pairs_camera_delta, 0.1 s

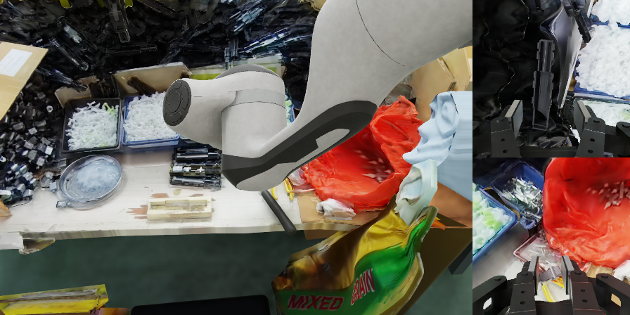R 90 -22 845, 54 18 82, 64 54 -54, 22. L -268 -308 941, 0 56 83, 21 81 -55, 50. Camera 727, -2 -69 -72

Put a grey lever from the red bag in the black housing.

R: position x=-52 y=-9 z=+13 rotation rx=+0.2 ry=-6.5 rz=-8.0 grip=-22 | L: position x=+0 y=+0 z=+0 grip=-1
